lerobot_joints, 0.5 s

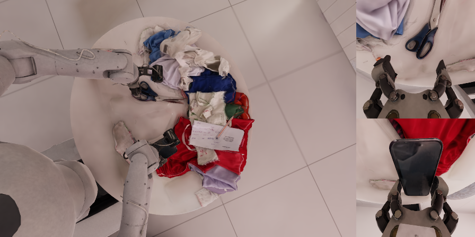R joints -61 -80 30 -88 -71 52 87, 304 -4 80, 11 1 -99, 13 -99 1, 81. L joints 68 -50 -56 -89 48 2 -74, 363 299 82, 8 -1 -100, -38 -92 -2, 105. Camera 395 -33 1107, 6 12 -99, 90 -43 0
{"right_j1.pos": -60.5, "right_j2.pos": -80.1, "right_j3.pos": 30.2, "right_j4.pos": -88.0, "right_j5.pos": -71.4, "right_j6.pos": 51.6, "right_j7.pos": 87.3, "right_grip.pos": 67, "left_j1.pos": 68.1, "left_j2.pos": -50.4, "left_j3.pos": -55.6, "left_j4.pos": -89.3, "left_j5.pos": 48.4, "left_j6.pos": 2.4, "left_j7.pos": -74.3, "left_grip.pos": 87}

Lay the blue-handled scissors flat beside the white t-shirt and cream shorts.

{"right_j1.pos": -57.3, "right_j2.pos": -94.7, "right_j3.pos": 31.0, "right_j4.pos": -70.0, "right_j5.pos": -71.3, "right_j6.pos": 47.7, "right_j7.pos": 83.3, "right_grip.pos": 33, "left_j1.pos": 71.1, "left_j2.pos": -47.8, "left_j3.pos": -57.3, "left_j4.pos": -94.3, "left_j5.pos": 45.7, "left_j6.pos": 15.1, "left_j7.pos": -72.8, "left_grip.pos": 88}
